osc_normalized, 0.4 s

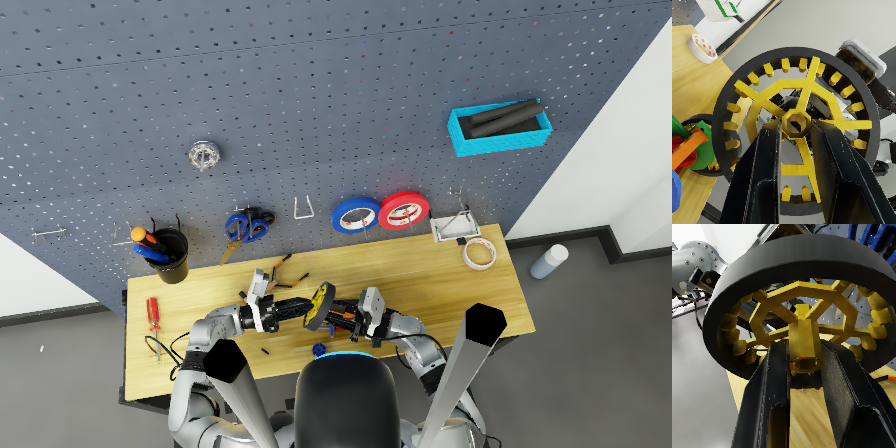R 261 23 213, 31 95 4, 92 -30 -25, 16. L 269 53 223, 18 -98 0, -58 -11 81, 16. Camera 6 17 1128, 43 -3 -90, -4 -100 1

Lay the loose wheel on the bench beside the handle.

[-0.052, -0.135, -0.021, -0.034, 0.005, 0.014, 0.33, 0.060, 0.090, -0.068, 0.427, -0.169, 0.021, 1.00]
